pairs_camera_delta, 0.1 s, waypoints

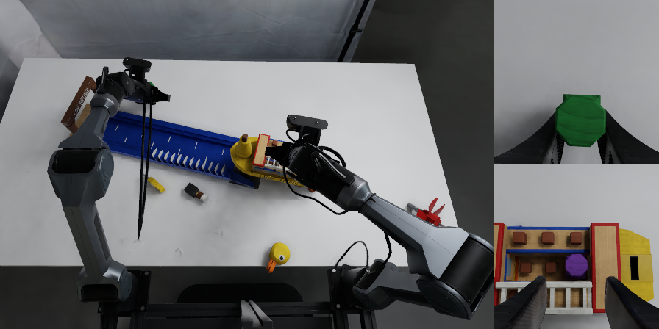R 128 -24 733, 10 -11 99, 98 21 -7, 42. L -301 -219 948, 10 -11 99, 98 21 -7, 24. Camera 851, 2 -38 -92

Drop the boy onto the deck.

R: position x=+0 y=+0 z=+0 rotation rx=+0.1 ry=+0.0 rz=-0.1 grip=+1 | L: position x=+3 y=-5 z=-9 rotation rx=+1.0 ry=-0.1 rz=+0.7 grip=-24
